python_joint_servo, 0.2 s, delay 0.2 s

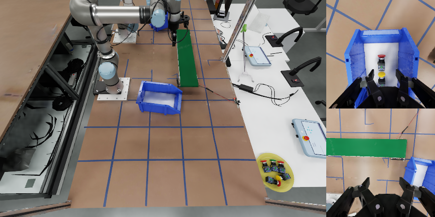R joints 94 -91 92 -95 -88 1, 490 -199 339, 4 3 -100, 5 -100 -3, 89. L joints -46 -96 -117 -57 90 15, 434 605 131, 0 0 -100, 48 -88 0, 70. Camera 408 -1133 1016, 1 49 -87, 100 -1 0
right.servo_j([1.641, -1.597, 1.612, -1.656, -1.540, 0.023])
right.gripper.move(0.089)
left.servo_j([-0.802, -1.676, -2.035, -0.999, 1.568, 0.262])
left.gripper.move(0.070)

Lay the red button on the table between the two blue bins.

left.servo_j([-0.793, -1.688, -2.044, -0.980, 1.569, 0.267])
